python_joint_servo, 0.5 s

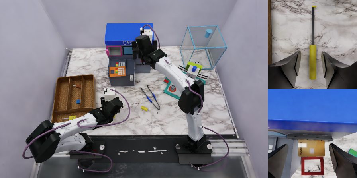R joints 35 120 118 -32 27 17, 507 -27 247, 86 6 -51, 6 -100 -1, 81. L joints -50 66 26 -7 -40 -36, 242 166 80, 83 2 -56, 3 -100 1, 40. Camera -160 21 979, 49 1 -87, 0 -100 -1
right.servo_j([0.611, 2.099, 2.065, -0.554, 0.468, 0.301])
right.gripper.move(0.081)
left.servo_j([-0.878, 1.145, 0.451, -0.126, -0.701, -0.620])
left.gripper.move(0.040)

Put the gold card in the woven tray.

right.servo_j([0.608, 2.093, 2.030, -0.541, 0.468, 0.291])
left.servo_j([-0.878, 1.145, 0.451, -0.126, -0.701, -0.623])
